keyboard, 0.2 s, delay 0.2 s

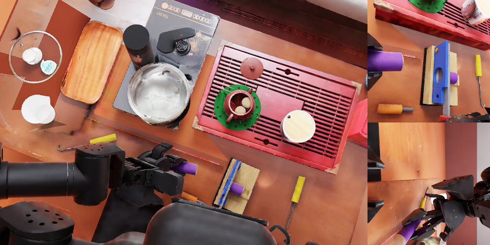R 69 1157 -92, -89 23 39, 40 1 92, 42. L -9 1171 61, 64 76 9, -20 28 -94, 29. Camera 1252, 0 99 16, 100 0 0

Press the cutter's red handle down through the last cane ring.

R> a1 r1 s2 x1 L> a29 r9 w8 k1 q5 x29
